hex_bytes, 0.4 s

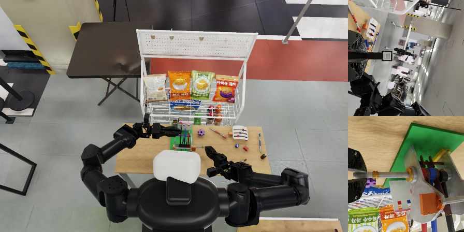R 222 1271 500, -47 43 77, 3 -87 50, 11. L 42 1127 548, 100 0 -5, -5 -25 -97, 12. Camera 1347, 1 86 50, 100 -1 0

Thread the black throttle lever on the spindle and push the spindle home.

800800800800800800FFF7BE78C7FE7F78057A4FFF
